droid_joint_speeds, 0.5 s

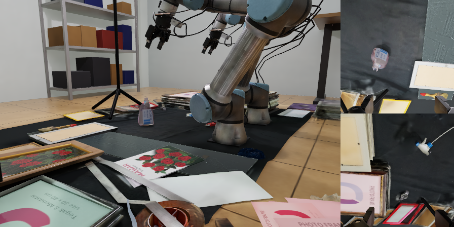R joints 44 -126 111 -96 -70 -41, 376 -289 411, 47 0 -88, 2 100 1, 88. L joints 73 -126 113 -103 -81 -16, 371 289 411, 47 2 -88, -3 100 1, 88. Camera -374 1227 327, 56 -81 -19, -82 -57 0

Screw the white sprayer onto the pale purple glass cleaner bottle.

[0.53, 0.29, 0.04, -0.13, -0.47, 0.72, 0.00, 0.00, 0.00, 0.00, 0.00, 0.00, 0.00, 0.00]
